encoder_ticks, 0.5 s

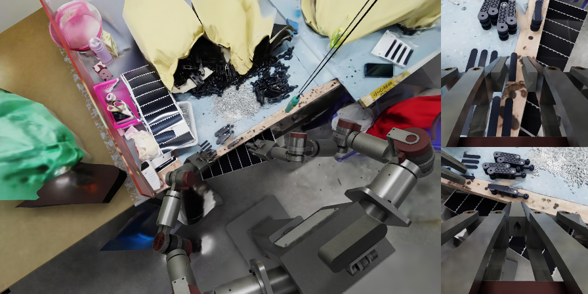R joints 139 -87 -129 -89 13 95 43, 425 -105 81, 55 15 -82, 26 -96 0, 0. L joints 38 85 -38 -44 -73 45 44, 504 66 18, 16 -65 -74, -97 -25 1, 22. Camera 187 220 1406, 22 -15 -96, -55 -84 0
3629,1063,578,1035,2196,3126,2533,0,2479,3017,1621,1545,1216,2564,2554,22

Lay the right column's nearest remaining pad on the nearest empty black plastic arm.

3629,1063,578,1035,2196,3126,2533,0,2475,3022,1621,1555,1214,2563,2555,18
